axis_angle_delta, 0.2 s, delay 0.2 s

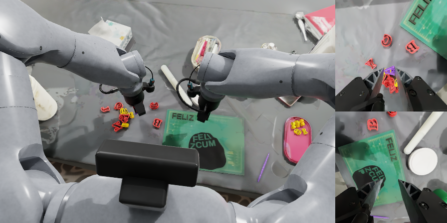R 370 -115 103, 0 -1 -100, 96 -29 0, 36. L 382 135 52, 0 -1 -100, -85 -53 0, 25. Camera 5 -28 864, 42 5 -90, 12 -99 0

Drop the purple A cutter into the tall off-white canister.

right position: 0.0 0.0 0.0; gripper: 3.6
left position: -0.4 9.0 5.5; rotation: 0.00 -0.02 -1.00 7.7; gripper: 2.2
